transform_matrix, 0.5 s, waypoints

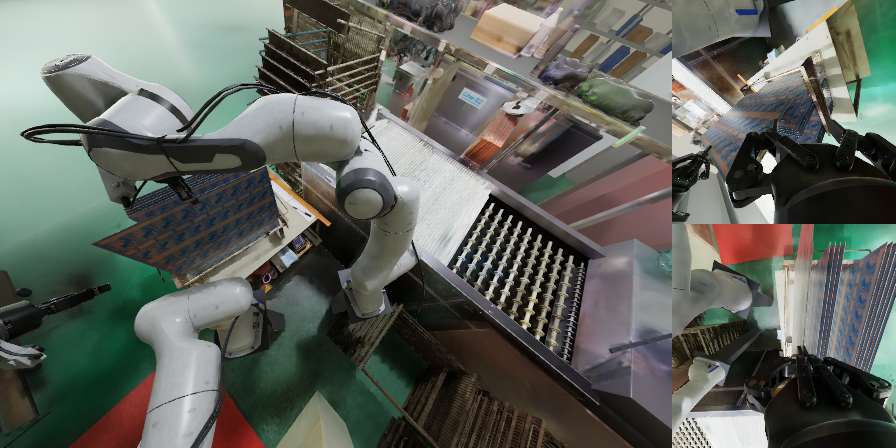R 311 282 575, -4 -1 -100, 90 43 -4, 3. L 135 582 437, 51 -46 -72, 12 87 -47, 87. Camera -105 0 1104, 42 -22 -88, -25 -96 12
right matrix: -0.430 0.902 -0.038 0.311 0.903 0.430 -0.014 0.282 0.004 -0.040 -0.999 0.575; gripper: 0.003
left matrix: -0.850 0.123 0.513 0.135 -0.151 0.875 -0.461 0.582 -0.505 -0.469 -0.725 0.437; gripper: 0.087

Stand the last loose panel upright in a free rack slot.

right matrix: -0.431 0.902 -0.039 0.309 0.902 0.431 -0.015 0.283 0.003 -0.042 -0.999 0.503; gripper: 0.000
left matrix: -0.850 0.123 0.513 0.135 -0.151 0.875 -0.461 0.582 -0.505 -0.469 -0.724 0.437; gripper: 0.088
